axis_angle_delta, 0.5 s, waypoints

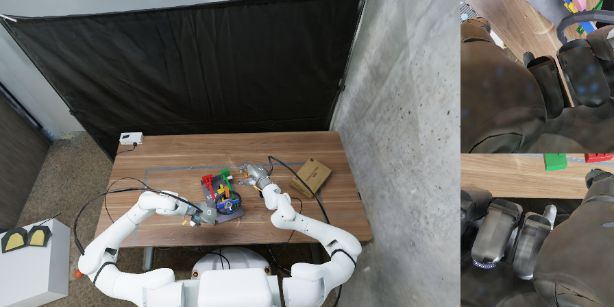R 529 -58 273, 16 48 -86, -97 25 -4, 48, tips -46 -136 233, -43 -195 235, -13 -144 130, 6 -146 130, 25 -150 123. L 327 114 238, 22 18 -96, 19 -97 -14, 50, tips -40 134 237, -40 193 237, -12 143 138, 9 144 134, 28 149 125. Camera -86 2 1391, 56 -1 -83, -4 -100 -2

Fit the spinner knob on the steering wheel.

right position: 2.4 -2.0 -3.8; rotation: -0.72 -0.69 0.06 34.1; gripper: 5.1; thumb: 0.0 0.0 0.0; index: 0.0 0.1 0.0
left position: 0.0 0.0 0.0; gripper: 5.1; thumb: 0.0 0.0 0.0; ring: 0.0 0.0 0.0; little: 0.0 0.0 0.0
